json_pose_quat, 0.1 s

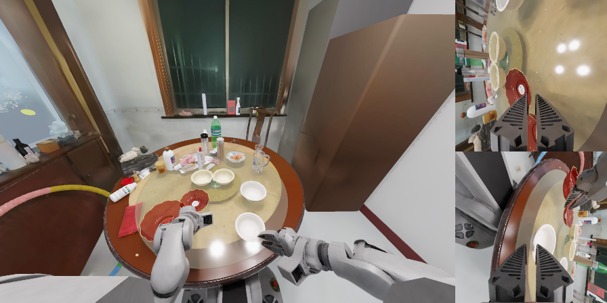R 170 -120 47, 51 47 -72, 54 47 70, 25. L 290 196 39, 68 12 -72, -71 -12 -69, 20. Base. Camera -117 25 636, 86 0 -50, 1 -100 0
{"right": {"position": [0.170, -0.120, 0.047], "rotation": [0.149, 0.377, 0.846, 0.347], "gripper": 0.025}, "left": {"position": [0.290, 0.196, 0.039], "rotation": [0.286, -0.709, 0.598, -0.240], "gripper": 0.020}, "base": [0.000, 0.000, 0.000]}

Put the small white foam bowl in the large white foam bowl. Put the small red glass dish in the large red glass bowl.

{"right": {"position": [0.178, -0.114, 0.035], "rotation": [0.149, 0.377, 0.847, 0.345], "gripper": 0.026}, "left": {"position": [0.300, 0.200, 0.027], "rotation": [0.287, -0.711, 0.596, -0.239]}}
